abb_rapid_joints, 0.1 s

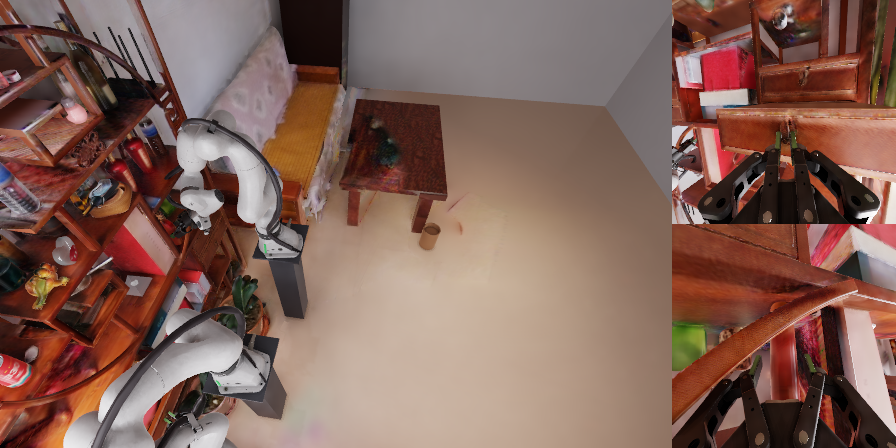R joints -14 6 16 -155 158 144 9, 481 -250 230, 77 26 -58, -32 95 0, 69. L joints 71 60 15 -138 -84 93 21, 205 494 49, 93 -30 -24, 31 95 1, 17. Camera -463 607 1499, 9 -62 -78, -99 -15 0
T_ROB_R: MoveAbsJ [-14.3,6.0,16.2,-154.9,158.2,144.1,8.6], vmax, fine, tool0;
T_ROB_R: g_MoveTo 68.6;
T_ROB_L: MoveAbsJ [71.5,60.1,15.5,-137.9,-83.5,92.5,20.9], vmax, fine, tool0;
T_ROB_L: g_MoveTo 17.5;

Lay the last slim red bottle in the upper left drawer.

T_ROB_R: MoveAbsJ [-14.1,5.7,16.2,-155.2,158.2,144.0,8.9], vmax, fine, tool0;
T_ROB_R: g_MoveTo 68.9;
T_ROB_L: MoveAbsJ [72.6,60.8,17.5,-137.6,-80.8,91.6,21.6], vmax, fine, tool0;
T_ROB_L: g_MoveTo 0.1;
